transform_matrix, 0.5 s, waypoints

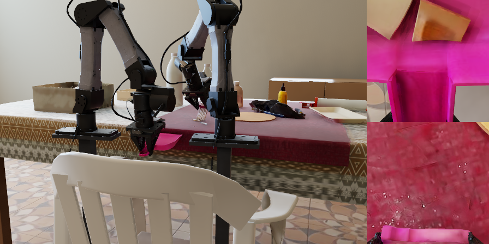R 313 -112 55, 40 -24 -89, -41 -91 6, 49. L -26 14 -44, 14 -1 -99, -15 -99 -2, 26. Camera -1063 -323 261, 96 20 -19, 21 -98 0
right matrix: 0.824 -0.405 0.397 0.313 -0.334 -0.912 -0.237 -0.112 0.458 0.062 -0.887 0.055; gripper: 0.049
left matrix: 0.978 -0.150 0.143 -0.026 -0.151 -0.989 -0.006 0.014 0.143 -0.015 -0.990 -0.044; gripper: 0.026

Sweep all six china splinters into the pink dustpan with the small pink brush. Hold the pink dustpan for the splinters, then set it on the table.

right matrix: 0.837 -0.386 0.389 0.242 -0.326 -0.921 -0.213 -0.080 0.440 0.052 -0.896 0.052; gripper: 0.007
left matrix: 0.968 -0.149 0.204 -0.013 -0.149 -0.989 -0.017 0.012 0.204 -0.013 -0.979 -0.040; gripper: 0.000
